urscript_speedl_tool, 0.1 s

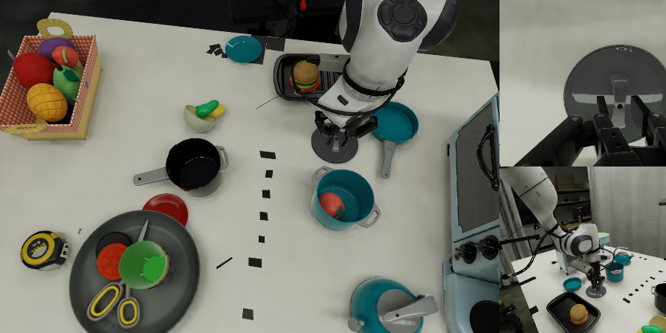R 204 653 380, -1 100 1, 99 1 -11, 30. Camera 676, 0 90 43, 100 0 0

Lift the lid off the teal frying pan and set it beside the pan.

speedl(in_tool([-0.002, 0.000, -0.114, -0.11, -0.10, -0.16]), a=5)
rq_move(169)
